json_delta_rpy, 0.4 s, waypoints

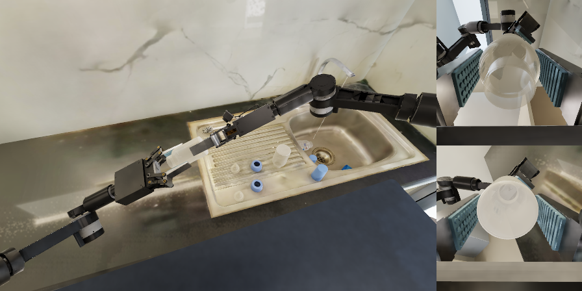R 436 -62 270, 0 93 -37, 65 -28 -71, 55. L 435 -20 250, 0 -93 37, 100 0 0, 52. Base. Head -17 53. Camera 107 -16 709, 58 -18 -79, -30 -95 0

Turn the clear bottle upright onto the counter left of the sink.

{"right": {"position": {"x": -1.1, "y": -3.1, "z": 0.8}, "rotation": {"roll": 0.0, "pitch": 0.2, "yaw": 0.0}, "grip": 0.90}, "left": {"position": {"x": 0.3, "y": 0.5, "z": -0.3}, "grip": 0.55}, "head": {"pan": 0.1, "tilt": 0.0}}
